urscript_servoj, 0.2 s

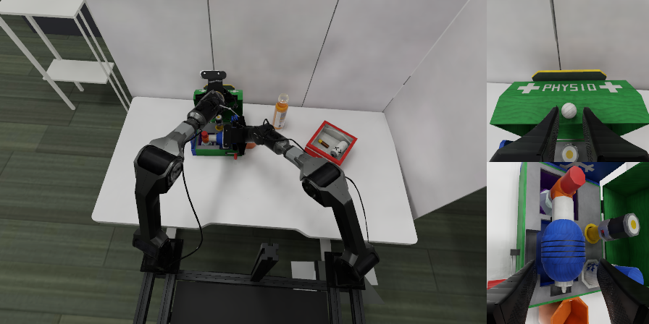R joints 41 136 -109 14 29 -71, 443 118 95, 39 53 -75, 86 7 50, 63. L joints -22 113 -95 39 35 -50, 541 177 217, 76 7 -65, 9 -100 -1, 23. Camera -136 40 961, 48 2 -88, 8 -100 2
servoj([0.7085, 2.3751, -1.9081, 0.2477, 0.5037, -1.2448]) # right
rq_move(93) # right
servoj([-0.3811, 1.9691, -1.6597, 0.6796, 0.6095, -0.8738]) # left
rq_move(195) # left

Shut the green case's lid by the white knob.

servoj([0.6871, 2.2745, -1.8051, 0.2357, 0.5110, -1.1775]) # right
servoj([-0.3660, 2.0042, -1.6878, 0.6888, 0.5868, -0.8845]) # left
